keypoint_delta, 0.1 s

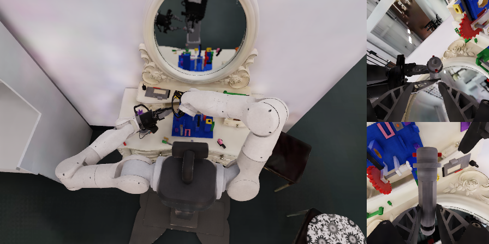R 24 932 636, -8 79 60, -86 -36 36, 20. L -60 943 573, 92 -11 38, -18 72 67, 40. Camera 1242, 1 88 47, 100 -1 0

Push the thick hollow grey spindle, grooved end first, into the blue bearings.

R507491503491491510526505498 L509507502497492507497488498
